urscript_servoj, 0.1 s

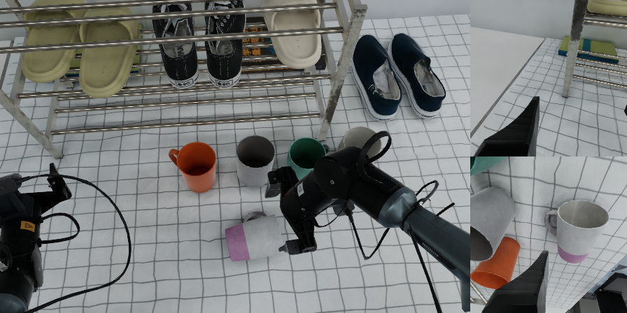R joints 34 95 -69 18 59 106, 246 -50 134, 1 33 -95, -98 -20 -8, 99. L joints 21 70 -22 11 -22 -11, 321 418 174, 87 31 -38, 34 -94 -1, 99. Camera 8 31 837, 47 0 -88, -2 -100 -1
servoj([0.5954, 1.6554, -1.2045, 0.3212, 1.0239, 1.8586]) # right
rq_move(2) # right
servoj([0.3702, 1.2176, -0.3895, 0.1840, -0.3807, -0.1983]) # left
rq_move(2) # left

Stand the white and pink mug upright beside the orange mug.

servoj([0.5936, 1.6669, -1.1998, 0.3239, 1.0438, 1.8708]) # right
rq_move(0) # right
servoj([0.3756, 1.2292, -0.4122, 0.1184, -0.3483, -0.1495]) # left
rq_move(0) # left
